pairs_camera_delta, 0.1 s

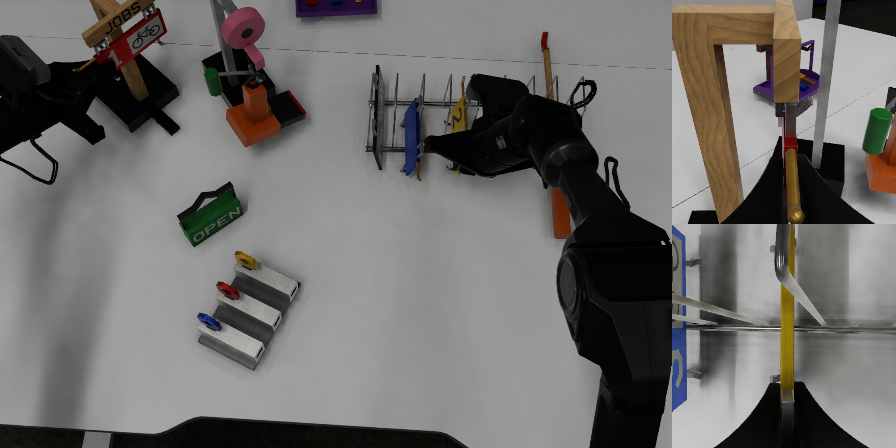R 178 -88 1033, -25 10 96, 96 12 24, 5. L -294 -196 927, 68 -56 47, 72 64 -28, 5. Camera 954, 0 -40 -92

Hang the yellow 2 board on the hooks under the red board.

R: position x=+2 y=-1 z=-2 rotation rx=+0.1 ry=+1.0 rz=+0.4 grip=-5 | L: position x=+0 y=+1 z=+2 rotation rx=+0.0 ry=-0.1 rz=+0.4 grip=-5
